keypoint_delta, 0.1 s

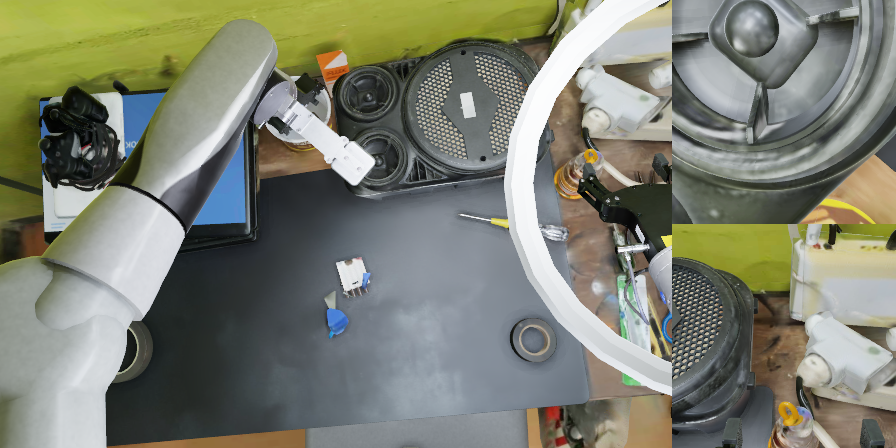R 240 663 158, -9 60 80, 99 1 11, 69. L -157 805 303, 7 97 22, -66 21 -73, 29. Camera 856, -13 98 16, 99 13 0

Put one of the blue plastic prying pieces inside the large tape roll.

L500500500498501497504499504
